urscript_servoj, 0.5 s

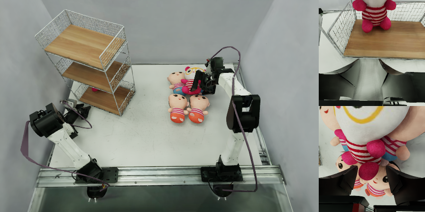R joints 2 115 91 -40 -18 15, 451 -231 108, 42 31 -85, -6 -93 -37, 72. L joints 38 127 37 78 59 9, 397 440 32, 93 -36 -10, -36 -93 4, 46. Camera -156 7 968, 51 -1 -86, -1 -100 0
servoj([0.0318, 2.0136, 1.5966, -0.6989, -0.3123, 0.2544]) # right
rq_move(41) # right
servoj([0.6673, 2.2122, 0.6451, 1.3562, 1.0360, 0.1493]) # left
rq_move(118) # left

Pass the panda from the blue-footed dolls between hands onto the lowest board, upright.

servoj([0.0328, 2.0073, 1.6029, -0.6968, -0.3169, 0.2555]) # right
rq_move(39) # right
servoj([0.6944, 2.1530, 0.6095, 1.3473, 1.0870, 0.1849]) # left
rq_move(120) # left
